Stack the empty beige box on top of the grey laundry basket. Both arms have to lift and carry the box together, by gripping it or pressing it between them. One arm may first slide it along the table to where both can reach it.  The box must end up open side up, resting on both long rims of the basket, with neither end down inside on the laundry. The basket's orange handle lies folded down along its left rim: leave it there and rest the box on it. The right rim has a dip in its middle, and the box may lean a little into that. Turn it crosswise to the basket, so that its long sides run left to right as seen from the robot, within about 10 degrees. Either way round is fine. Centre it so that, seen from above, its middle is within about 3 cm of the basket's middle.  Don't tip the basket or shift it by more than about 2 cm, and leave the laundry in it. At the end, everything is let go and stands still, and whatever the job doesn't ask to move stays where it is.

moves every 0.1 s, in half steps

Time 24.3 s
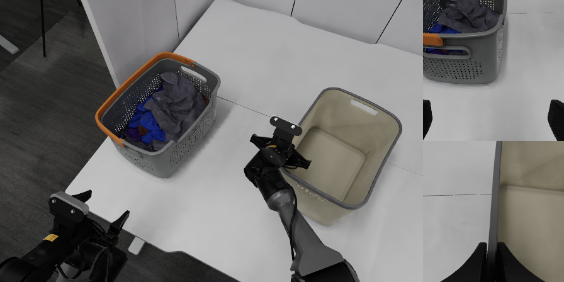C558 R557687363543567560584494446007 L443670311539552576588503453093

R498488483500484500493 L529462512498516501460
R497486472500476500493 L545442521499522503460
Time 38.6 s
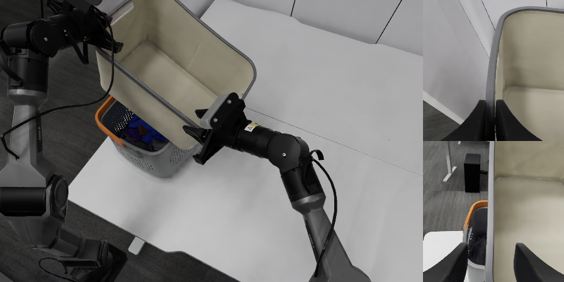C558 R490636348424539552555495584039 L443611398525547584582535455007

R563456444 L477520517495500491494
R547466460 L481516515496500493494
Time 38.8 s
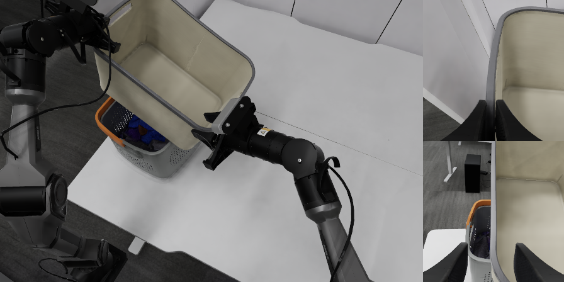C558 R495633344424539552555495583039 L442612399526547584583533455007

R545472456 L474524523494500489494
R550474449 L462534531491500487494
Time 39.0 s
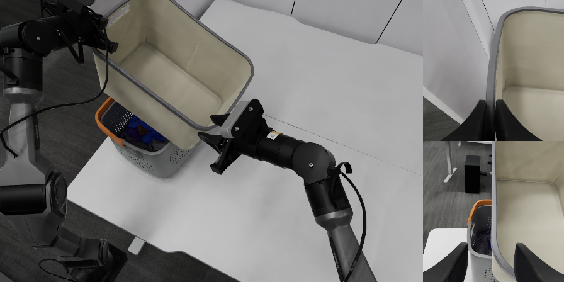C558 R498631341424538553555495583039 L440614400528548583584530455007

R554476444 L457540534490500485494
R549476447 L450550538488500481494
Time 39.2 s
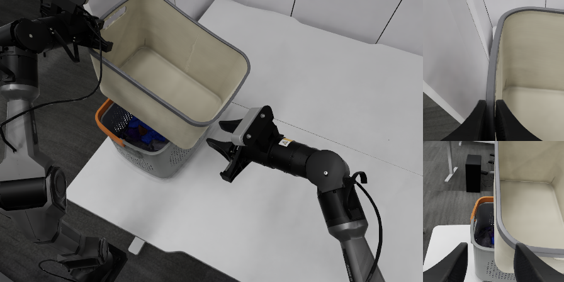C558 R503630337424538553555495583039 L436617402530549582586524454007

R541480453 L448554539488502481494
R531486464 L452552537491502482494
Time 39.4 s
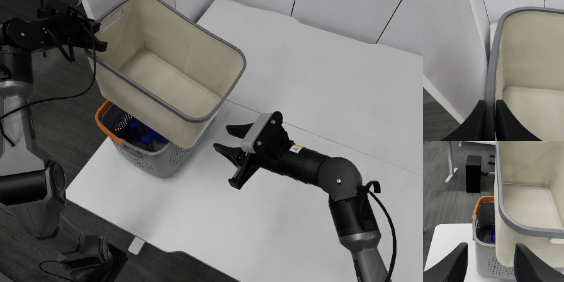C558 R506629333424538553555494583039 L432620404532550580587518454007

R517490477 L457548534492502484494
R508492489 L464542530493502488494
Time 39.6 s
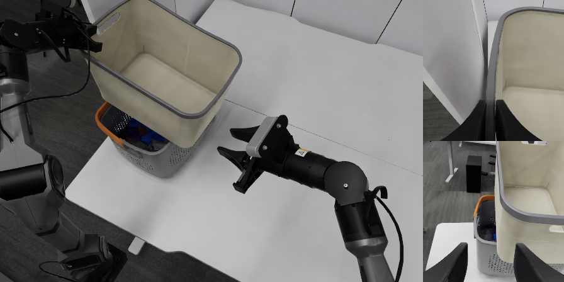C558 R507628332424538553555494583039 L429624406535551579588512453007

R503492494 L469538528494502489494
R503492496 L472534524496502493494
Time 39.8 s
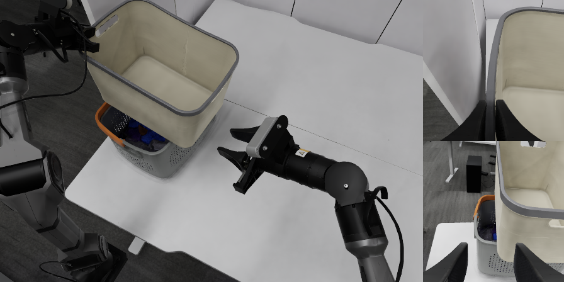C558 R507628332424538553555494583039 L427626407537551578588508453007

R503492496 L477528521497500495494
R503492496 L480524517
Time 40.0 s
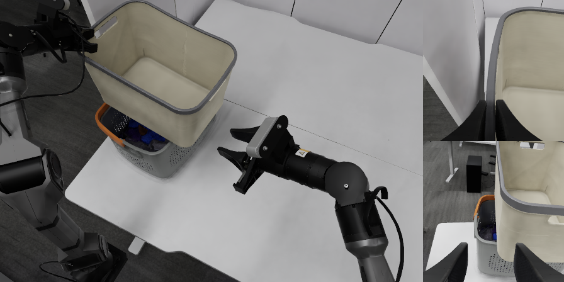C558 R507628331424538553555494583039 L426628408538552577588505453007

R503492496 L483522518499502498494
R503494496 L483522518499502498494
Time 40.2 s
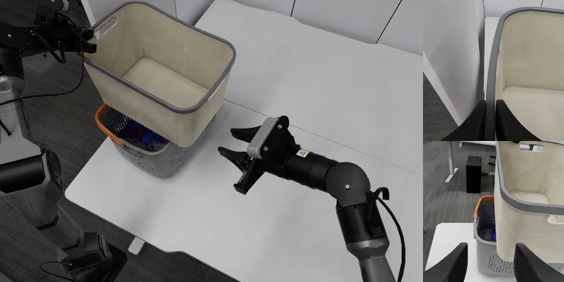C558 R507628331424538553555493583039 L425629409538552577588504453007

L483522518498502496494
L483520518
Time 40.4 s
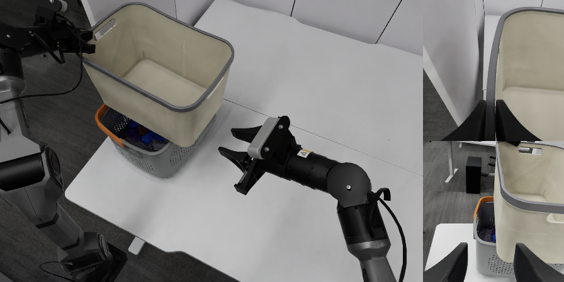C558 R507627331424537553555493583039 L424630409539552576589501453007

L486516516
L490510515
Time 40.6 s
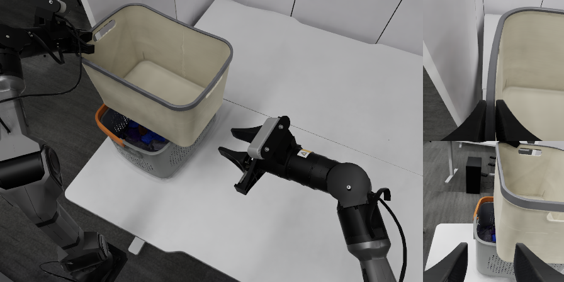C558 R507627331424537553555493583039 L423631410540552576589500454007

L492508511
L492506511
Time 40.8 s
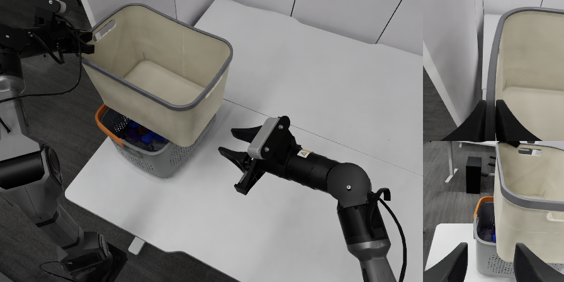C558 R507627331424537553555493583039 L423631410540552576588500453007

L492506511
L492506511
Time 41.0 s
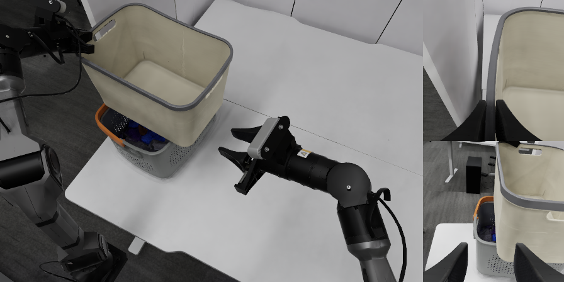C558 R507627331424537553555493583039 L423631410540552575588500453007

L492506511
L491506509
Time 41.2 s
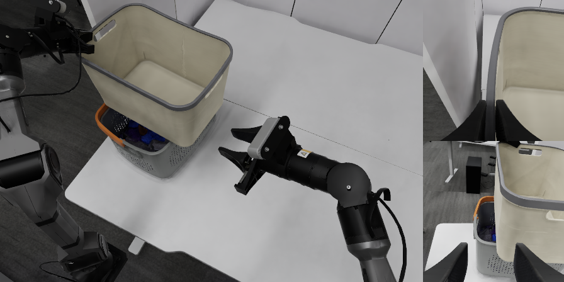C558 R507627331424537553555493583039 L423632410540552575588500453007

L493504508
L494500506
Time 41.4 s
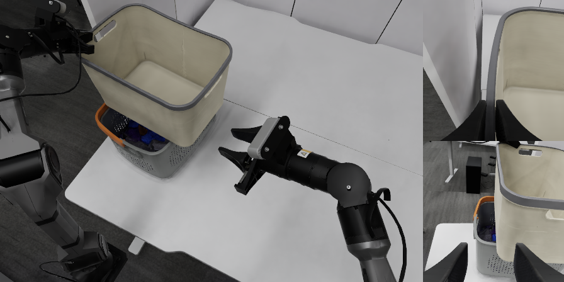C558 R507627331424537553555493583039 L423632410541552575588499453007

L496498505
L495498503
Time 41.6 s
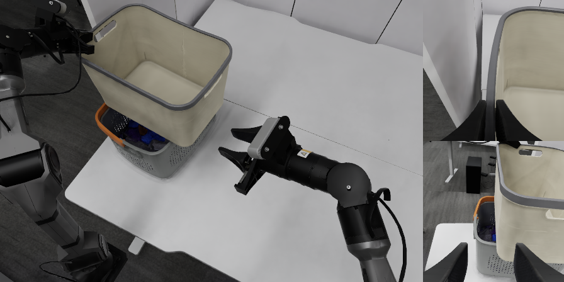C558 R507627331424537553555493583039 L423633411541552575588500452007

L496498502
L496496502
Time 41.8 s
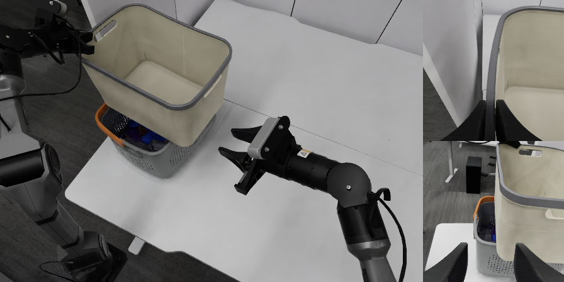C558 R507627331424537553555493583039 L423633411541552575588501452007

L496496502
L498498501
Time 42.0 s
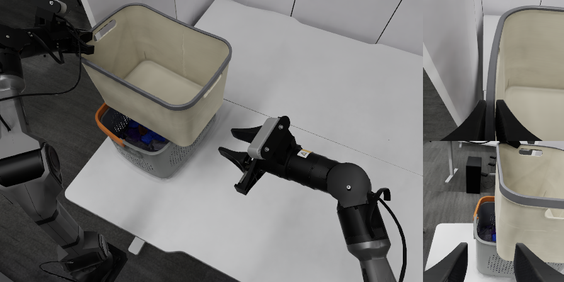C558 R507627331424537553555493583039 L423632411541552576588502452007

hold
hold
hold
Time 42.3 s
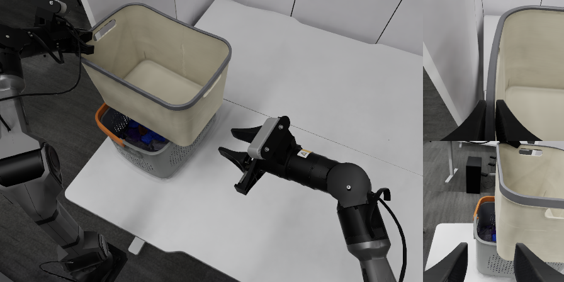C558 R507627331424537553555493583039 L422632411540551576588502452007

L499500498499498498534
L500500500499498498534
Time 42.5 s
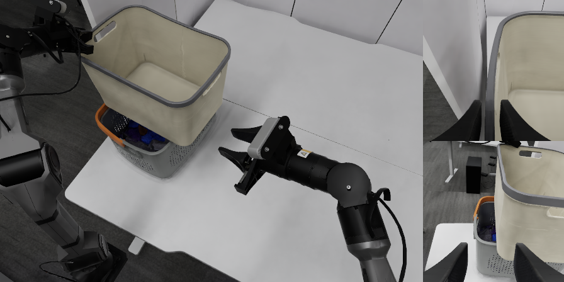C558 R507627331424537553555493583039 L421631412538550578588507453024

L504502495496498493525
L514510488489502488506
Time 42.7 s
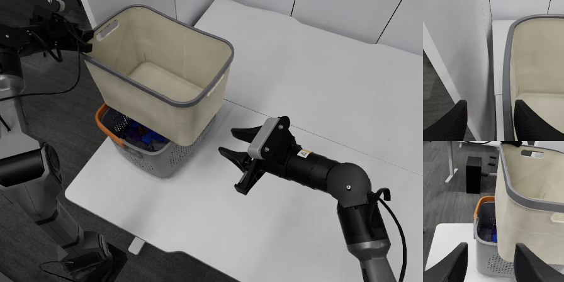C558 R507627331424537553555493583039 L420631413537549579588509454039

L515514485487502489500
L514512488488502490500
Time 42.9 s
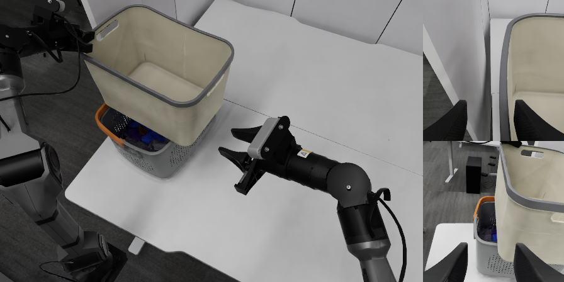C558 R507627331424537553555493583039 L421631412538550578588505454039

L511508492492502493500
L502476483
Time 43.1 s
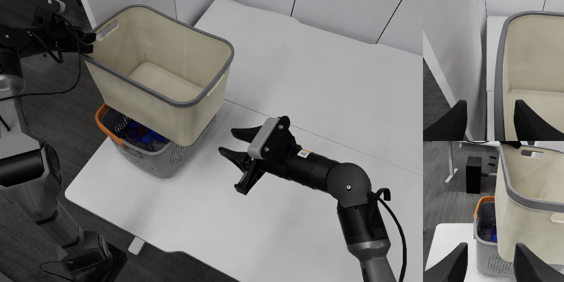C558 R507627331424537553555493583039 L422632411539551576588502453039

L491446475
L477424451512500493500
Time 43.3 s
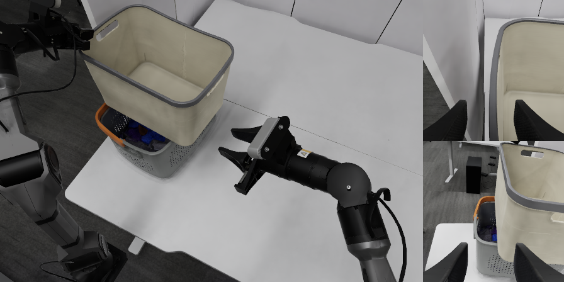C558 R507627331424537553555493583039 L421626408540550577588502453039

L464426435526500489500
L461446435529500487500
